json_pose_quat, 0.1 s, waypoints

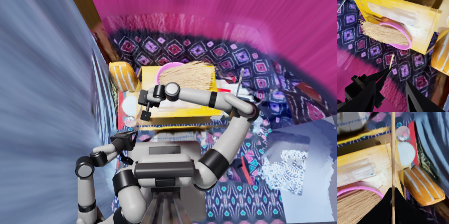R 333 91 288, 6 24 -97, 19 95 24, 3. L 171 148 333, 64 -46 -62, 12 85 -50, 36. Camera -5 -4 1196, 31 -1 -95, -1 -100 1
{"right": {"position": [0.333, 0.091, 0.288], "rotation": [0.017, 0.097, 0.988, 0.122], "gripper": 0.003}, "left": {"position": [0.171, 0.148, 0.333], "rotation": [0.347, -0.034, 0.898, -0.267], "gripper": 0.036}}

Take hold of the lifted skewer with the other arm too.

{"right": {"position": [0.287, 0.123, 0.326], "rotation": [0.014, 0.099, 0.988, 0.117], "gripper": 0.001}, "left": {"rotation": [0.348, -0.038, 0.899, -0.264]}}
